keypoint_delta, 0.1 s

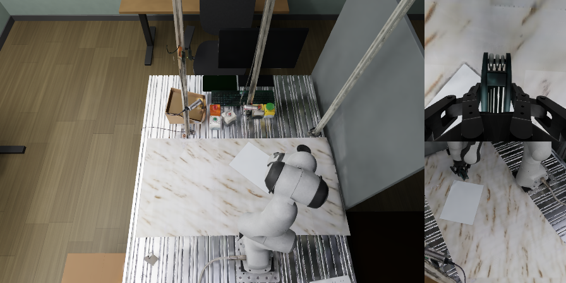R 438 1502 558, 0 100 0, 5 0 -100, 40. Camera 1575, 0 89 46, 100 0 0

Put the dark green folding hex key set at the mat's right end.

R535499500500500460496500540
